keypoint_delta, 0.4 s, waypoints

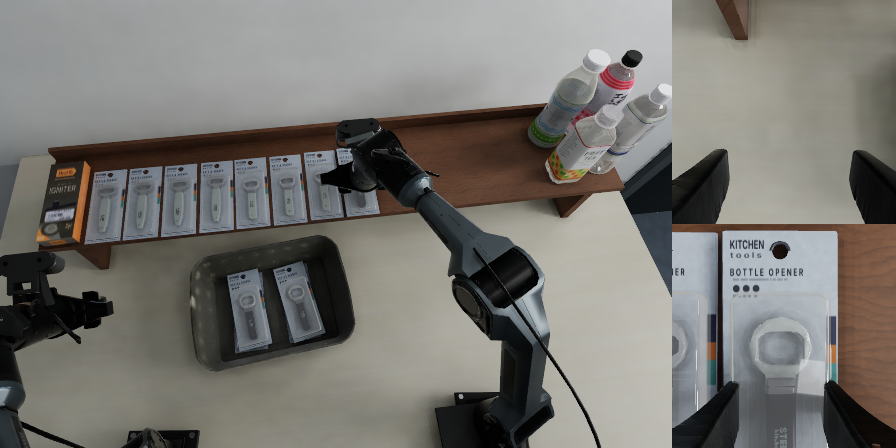R 62 740 474, -6 93 36, 99 1 13, 47. L -409 699 200, -5 90 43, 99 0 13, 66. Camera 902, 2 89 45, 100 -2 0

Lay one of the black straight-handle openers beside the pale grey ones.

R499505500489500497515499501 L500500500504500501495500499
